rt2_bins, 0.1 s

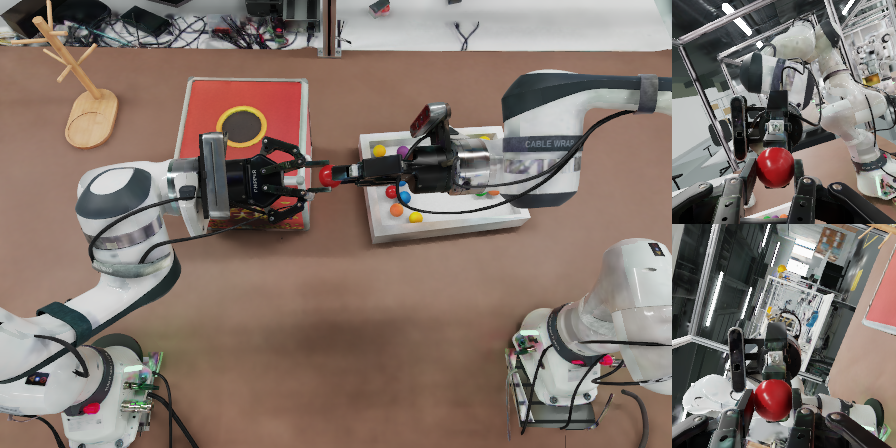R 235 -19 477, 0 100 0, 34 0 -94, 34. L 236 7 475, 1 -100 1, -94 -1 -35, 34. Camera -73 23 1027, 38 -5 -92, -9 -100 2

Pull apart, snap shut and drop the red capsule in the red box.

0 128 128 128 128 128 128 240 128 128 128 128 128 128 254
